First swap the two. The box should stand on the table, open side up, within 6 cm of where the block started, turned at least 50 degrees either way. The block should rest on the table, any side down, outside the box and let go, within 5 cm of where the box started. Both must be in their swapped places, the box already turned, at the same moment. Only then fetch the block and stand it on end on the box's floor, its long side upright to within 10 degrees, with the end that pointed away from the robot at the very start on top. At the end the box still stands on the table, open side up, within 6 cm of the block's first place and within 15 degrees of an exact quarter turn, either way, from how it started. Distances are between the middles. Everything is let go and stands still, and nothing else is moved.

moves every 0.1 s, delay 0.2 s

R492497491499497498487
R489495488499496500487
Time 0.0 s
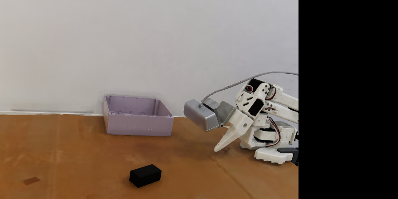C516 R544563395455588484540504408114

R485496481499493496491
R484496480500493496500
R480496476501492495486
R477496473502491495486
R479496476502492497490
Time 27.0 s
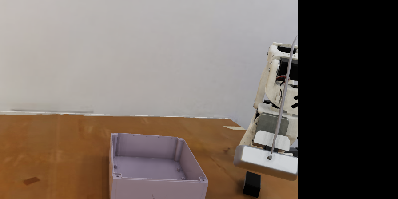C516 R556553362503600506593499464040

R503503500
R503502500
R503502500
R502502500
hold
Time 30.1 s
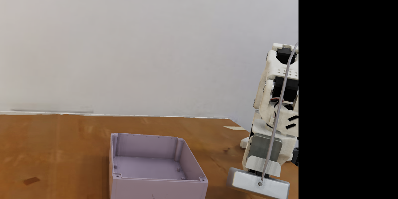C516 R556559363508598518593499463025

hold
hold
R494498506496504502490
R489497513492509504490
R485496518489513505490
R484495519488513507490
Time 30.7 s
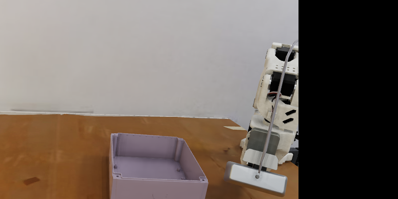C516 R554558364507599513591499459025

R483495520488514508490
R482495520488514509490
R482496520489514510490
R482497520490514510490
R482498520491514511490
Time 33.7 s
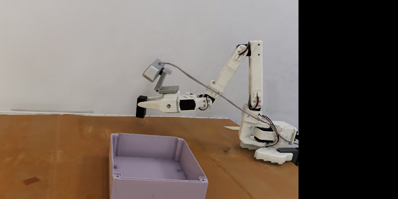C516 R503552424406523524476502403025

R499511503498502501490
R499509503
R499510503499501502490
R499510502
R500509501498501500490
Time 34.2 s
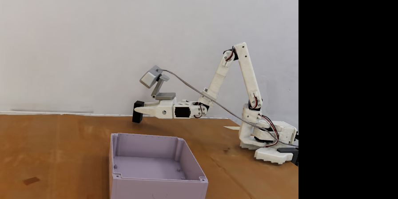C516 R501556426406520526473500404025

R500505501
R501502500
R501502500
R501503500
R501502500
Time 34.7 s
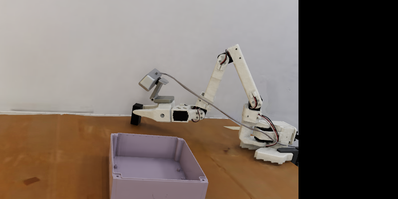C516 R501558426406519527472499404025

R501502499
R501502500
hold
R499501497500499500525
R499501494499498500525
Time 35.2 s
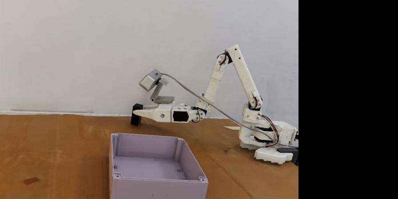C516 R501558426406519527472499404025

R499501495499498500521
R498499496500498500505
R499499497
R499499497
R499499497
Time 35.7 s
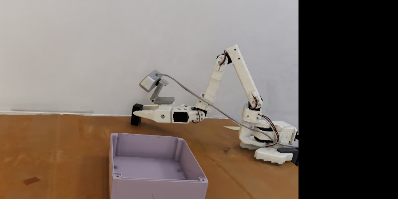C516 R501558426406520527472498404048

R499499498
R499499497
R499499498
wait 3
R502499496
R504498493498498501500
R507498494497499495500
R508497496497499490500
R508494497496500487500
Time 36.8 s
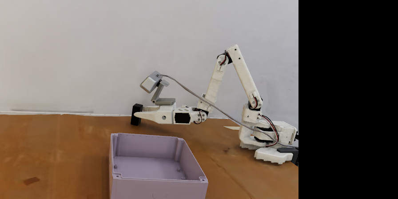C516 R502558424406522525474497404048

R507492498496500486500
R504487499497500487500
R502486500497500488500
R500485500497500488500
R499485501497500488500
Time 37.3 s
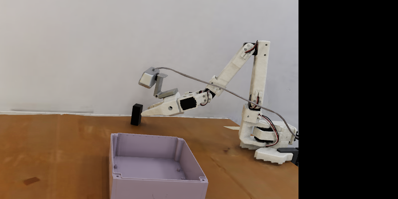C516 R506557423416549521474496404048

R499485501497500488500
R499487501497500488500
R498489501497500488500
R498491501497500488500
R498495501498500493500
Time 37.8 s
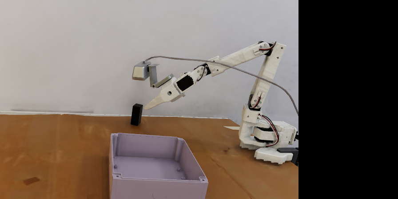C516 R507553423432572516473497404048

hold
R501502500
R501502500
hold
hold
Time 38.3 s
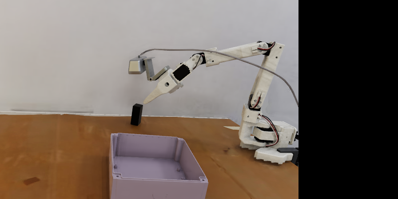C516 R507550423437576515473497404048

hold
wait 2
R491510502
R483519504500500501500
R484520504
R488516503
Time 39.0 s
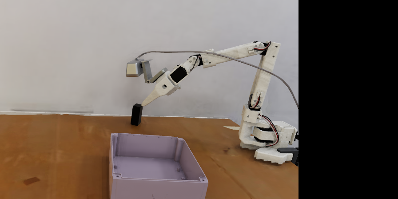C516 R505553423438577515473497404048

R495508507502501500486
R501502513503501500486
R501498510503501501460
R500498507501502502464
R500499504501501501476
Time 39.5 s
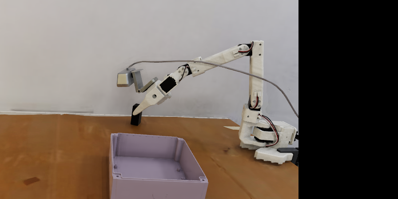C516 R501559425439578515473498404030

R500499504501501501476
R500499504501501501476
R500487504
R500475503
R500468502
R499465503501501504490
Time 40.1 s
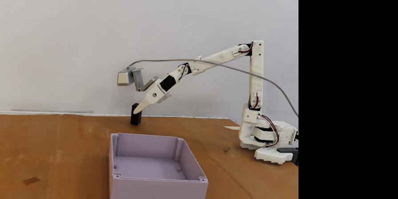C516 R502557426440579515472498404025

R499477502501500503490
R499489502
R500496502
R500496502
R501496502
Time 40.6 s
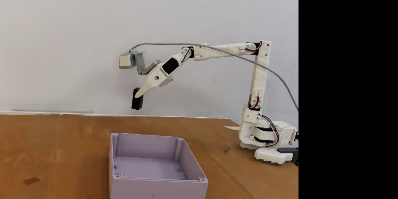C516 R501548426439577516472498404025

R501497501
R500498501
hold
hold
hold
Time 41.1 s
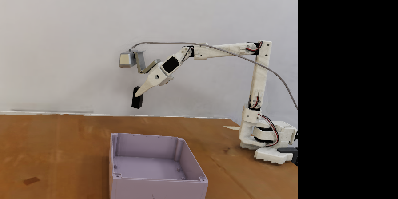C516 R501548426438577516472498404025

hold
R502493486500495500490
R503487472500490499490
R502485469500488500490
R502490464500486500490
R503491462500485501490
R503493461500485500490
R503496460499485500490
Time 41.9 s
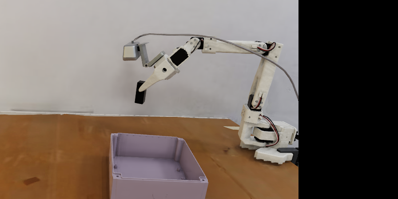C516 R502541416436577508486498401025

R504499458498485501490
R504501460498486501490
R504504462499485500490
R504505461499485500490
R504506461499485499490
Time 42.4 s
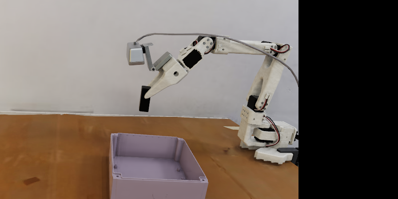C516 R504540398437577492511498401025

R504505461499485500490
R504505459499485501490
R504505460499485500490
R505506460500485499490
R505506459500485500490
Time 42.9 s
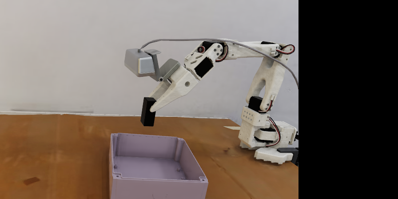C516 R507542381440576476534498406025

R505507460501485500490
R505517470501488500490
R505525479501492499490
R506526485502494498490
R506520489502495497490
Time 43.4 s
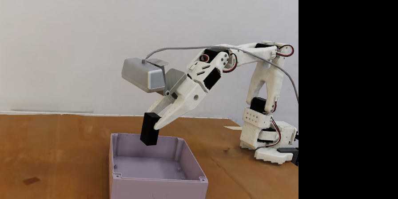C516 R507543366443574464551498414025

R504517494501497498490
R502516496
R504517497
R504514497
R503513497
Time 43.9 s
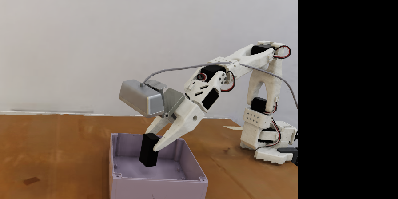C516 R508552362446575463555498416025

R503512496
R504513497
R504513497
R503510497
R503506497
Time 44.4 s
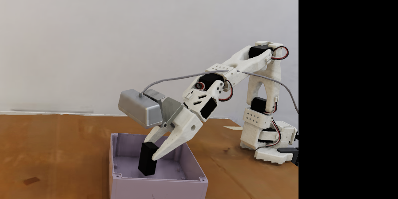C516 R508556362446575463555498416025

R503504497
R503504497
R503504497
R503504497
R502504497
R502502498
R501501499
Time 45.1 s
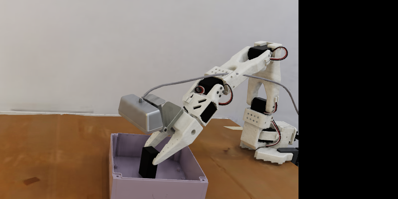C516 R509558362447576463555498417025

hold
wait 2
R501500499500500500523
R501500499499501499523
R501500499499501499519
hold
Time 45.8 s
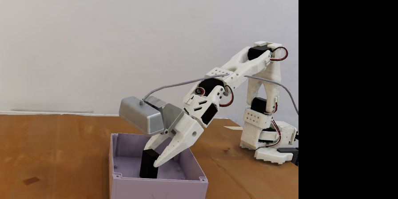C516 R509558361447576462556498417034

R503497499
R505494498499500500500
R511486504
R514477509
R517469511
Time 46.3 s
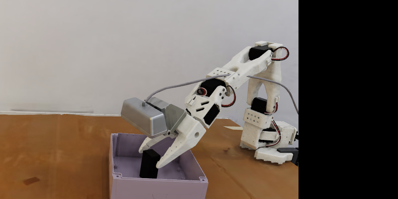C516 R511557361448577462557498418046

R518465513
R516463511497501502500
R515463509497501502500
R508478504
R501489501498500502500
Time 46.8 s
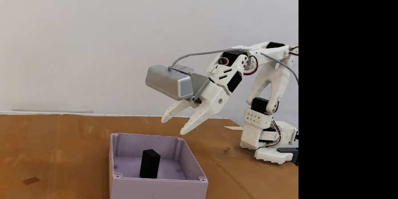C516 R519543367449577462557497418046

R501496500
R501497500
R501497500
R500497501
R500497501
hold
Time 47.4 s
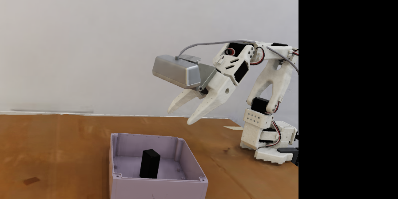C516 R521540368448576461557497418046

hold
hold
hold
hold
hold
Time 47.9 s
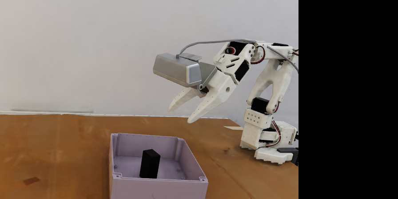C516 R521539368448576461557497418046

hold
hold
hold
hold
hold
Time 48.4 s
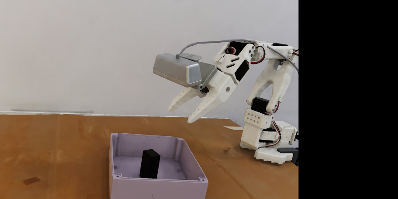C516 R521539368448576461557497418046

hold
hold
hold
hold
hold
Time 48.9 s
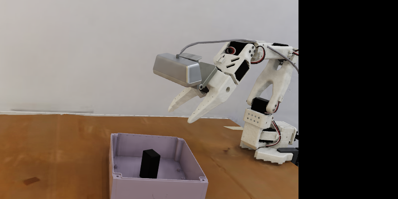C516 R521539368448576461557497418046

done
